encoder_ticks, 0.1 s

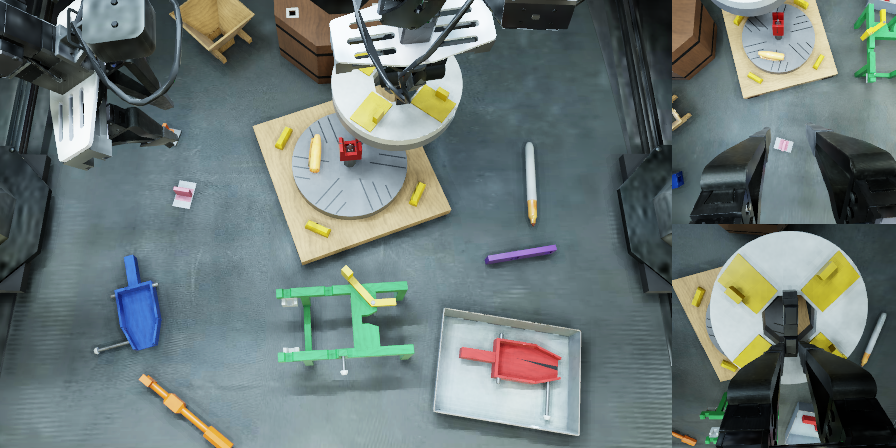R joints -12 8 1 -9 77 73, 108 -76 171, 17 1 -98, 14 -99 1, 12. L joints 7 -32 41 1 45 -3, 45 169 204, 9 -57 -81, -99 -15 0, 32. Camera -247 -8 722, 33 1 -94, 0 -100 0
1909,2139,2061,1944,2929,2874,12,2132,1687,2519,2064,2555,2019,32

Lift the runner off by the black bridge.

1859,2080,2114,1951,2912,2801,0,2136,1694,2519,2061,2554,2021,32
